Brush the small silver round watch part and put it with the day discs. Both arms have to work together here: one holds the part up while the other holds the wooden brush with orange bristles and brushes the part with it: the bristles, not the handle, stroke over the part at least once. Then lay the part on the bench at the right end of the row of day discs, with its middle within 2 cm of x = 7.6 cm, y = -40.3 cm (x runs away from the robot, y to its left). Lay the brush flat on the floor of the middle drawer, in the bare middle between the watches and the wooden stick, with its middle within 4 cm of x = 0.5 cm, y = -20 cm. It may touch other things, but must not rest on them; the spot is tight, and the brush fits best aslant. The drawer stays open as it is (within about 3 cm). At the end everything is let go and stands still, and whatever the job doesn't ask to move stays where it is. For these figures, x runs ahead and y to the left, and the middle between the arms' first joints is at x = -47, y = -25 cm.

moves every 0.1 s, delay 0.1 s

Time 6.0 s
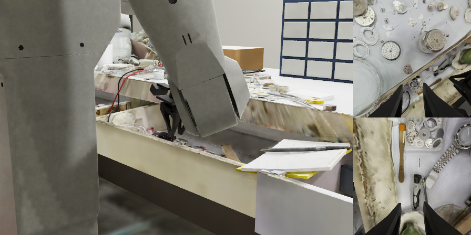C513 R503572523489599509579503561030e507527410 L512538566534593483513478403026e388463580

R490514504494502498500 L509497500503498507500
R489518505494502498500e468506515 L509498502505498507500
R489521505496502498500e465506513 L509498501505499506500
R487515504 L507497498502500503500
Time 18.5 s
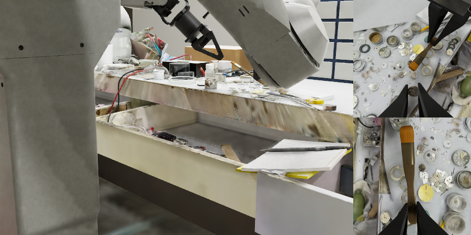C513 R556536536470589534575500566012e538511417 L535524551571568483480497402013e393461582

R502496499 L502502498500505490500
R501497501 L504498500501504491500
R496500501 L502499503501501496500
R497500501e506496497 L501498504
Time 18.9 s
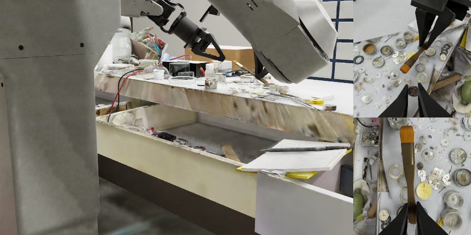C513 R557536536470589534575500566012e541509416 L536525549578559478474498404013e390464580

Re506496497 L501497505
L501497505
L501497504
L500498503
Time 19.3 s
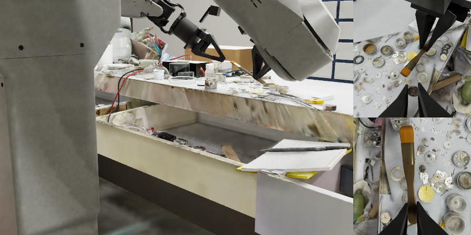C513 R556536536470589534575500566012e542509416 L536525549578559478474498404013e390464580

L500499503
L501498502
L501498501
hold
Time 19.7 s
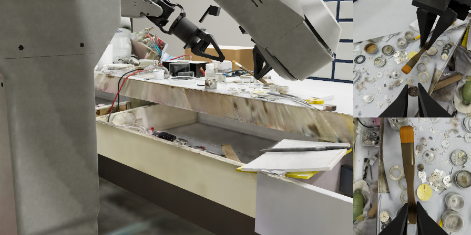C513 R556536536470589534575500566012e542508416 L536525549578559478474499403013e390464580

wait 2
R495501498500500500490
R490501497
R486502495
R484505494
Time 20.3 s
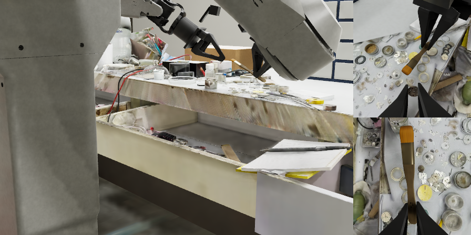C513 R555534536471589535576499566012e542508415 L536525549578559478474499403013e390464580

R487504496e502499492
R490500499e505497495
R494496499
R496492502
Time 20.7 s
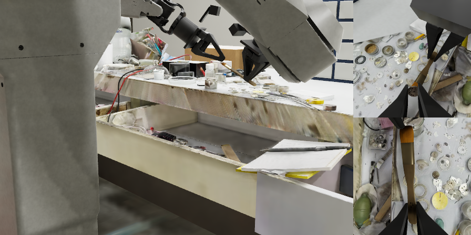C513 R549536535470589533575501566012e542509413 L536525549578559478474499403013e390464580

R494496503
R493501502
R493503502
R492505502
R491505503
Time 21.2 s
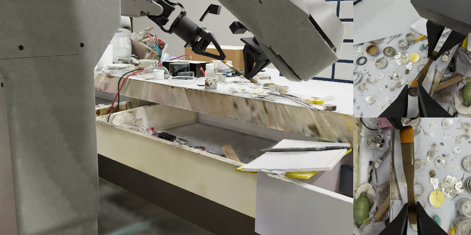C513 R550535535471589534576499565012e542509413 L536524550578558479474499403013e390464580

R489507502e499501499
R493508500e500500498
R499507498
R506506497
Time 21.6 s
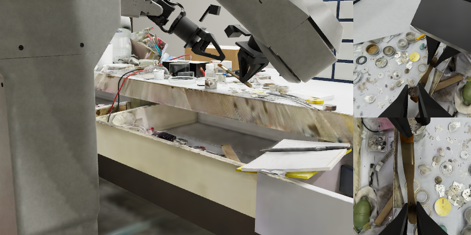C513 R547538536470589534575500566012e542509413 L536524550578559479474499403013e390464580

R508506498
R507501498
R506496498
R507492497
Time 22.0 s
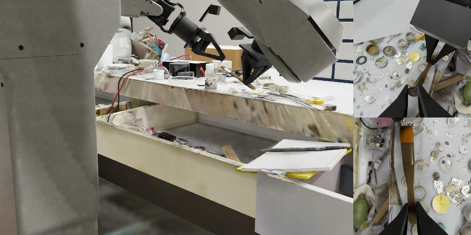C513 R549539535470589534575500566012e542509413 L536524550578559479474499403013e390464580

R508490498
R503491499
R496492501
R491493502
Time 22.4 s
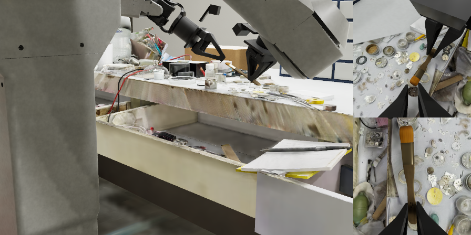C513 R552536535471589534576500565012e544507412 L536524550578559479474499403013e390464580

R492494502
R493498502
R492502502
R492503501e502499499
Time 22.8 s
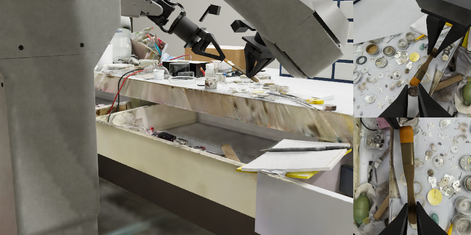C513 R551535535471589534576499565012e544507412 L536524550578559479474499403013e390464580

R493502501e502499499
R495500500
R497498500
R496498500
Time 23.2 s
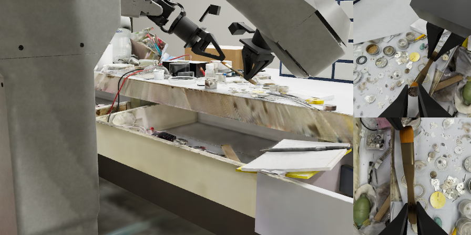C513 R549536535471590534576500565012e544507412 L536524550578559479474499403013e390464580

R496498500
R497498500
R497499500
R497499500
R498499500
R498499500
R498499500
R498499500
R498499501
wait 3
R497502501500500501507
R494505502
R492507501
R492508501
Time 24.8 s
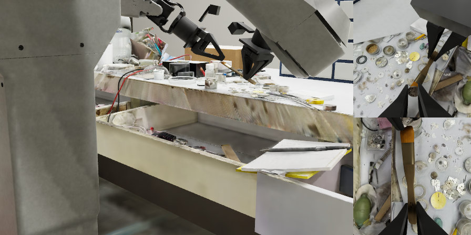C513 R549536535471589534576500565012e544507412 L536524550578559479474499403013e390464580

R490505485 L504499500501499504500
R487502471 L507498501502498509500
R491502475 L508496499501499506500
R488506477498501500507 L510493499501499504500e512503500
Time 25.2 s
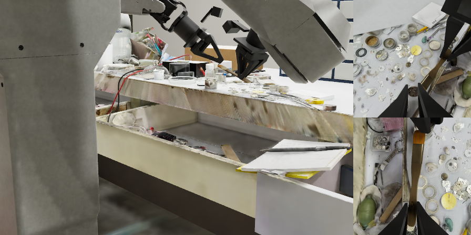C513 R543535530469588535575500566012e543509407 L536525551573565481476498403013e392463581

R488510476498504497500 L506496501501498507500
R486510474498504497500 L505500501501498508500
R486516472497504497500 L507499498501498507500
R486517473497505496500 L509496498501498508500
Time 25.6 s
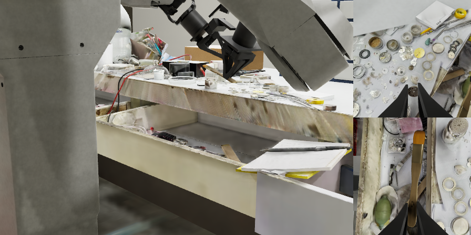C513 R534534522468588534575502567012e540510399 L538524552568572484479498402013e397464581

R486517475497505497500 L509496499501499508500
R485525480495506497500e479512484 L512495497502498508500
R488534486493508495500e475516491 L513496495502497510500
R491529492495507497500 L510497492501499507500e524488503
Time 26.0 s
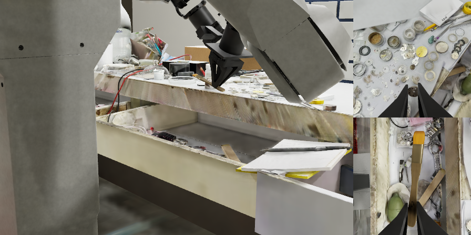C513 R527540514472591532578502562012e536513392 L541524551559580488483498401013e405463581

R495522498497505499500 L513499486501499507500e529487503
R502522500496506497500 L516499484502498509500
R505524502496507496500 L521499480503497509500
R505526503496507496500e472516509 L522502469501499508500
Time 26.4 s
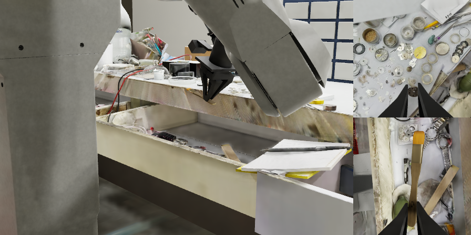C513 R522547514474592529581505558012e529517392 L546525548549587493488499401013e416461581

R498530503495506498500 L519505468500500507500e541490494
R497532504495506498500 L516508473500500507500e539484496
R499533504494507497500e462517514 L517502481502499507500
R501535504494508496500e458517516 L522494484502498505500
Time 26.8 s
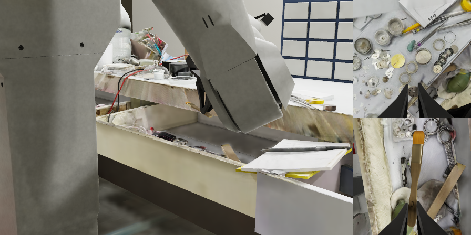C513 R521556516478594525585506552012e518523397 L551529536538592493490497401013e431460578

R495538507494508497500 L519499479501499506500
R492540506493508498500 L515505475500499507500e536489489
R496540506493509497500e455512521 L514507475501499507500e537486488
R497538507493509497500 L518501479502499506500
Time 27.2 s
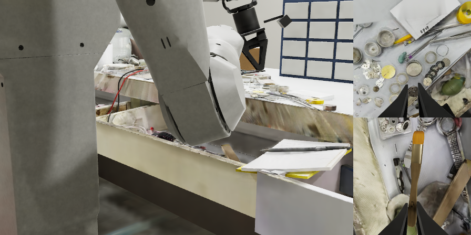C513 R519568519483596520590507544012e504528404 L557531529529596496494498400013e444458574

R496538509492509498500 L521497480502499506500
R498538511492509497500e458504534 L515502478501499508500
R502535514492509496500e458501537 L512510473501500506500
R499533515492508497500 L512514471
